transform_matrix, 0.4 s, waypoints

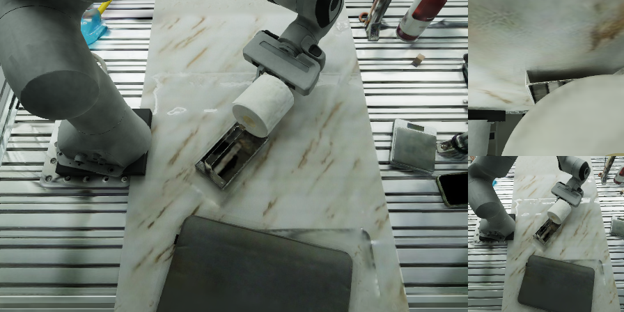R 348 129 77, -61 -76 -24, 77 -63 4, 27. Camera 279 -318 709, -1 38 -92, 100 0 -1
matrix: 0.180 0.773 -0.608 0.348 0.166 -0.634 -0.756 0.129 -0.969 0.035 -0.243 0.077; gripper: 0.027

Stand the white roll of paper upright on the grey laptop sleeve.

matrix: 0.149 0.765 -0.627 0.348 0.174 -0.644 -0.745 0.136 -0.973 0.002 -0.229 0.075; gripper: 0.000
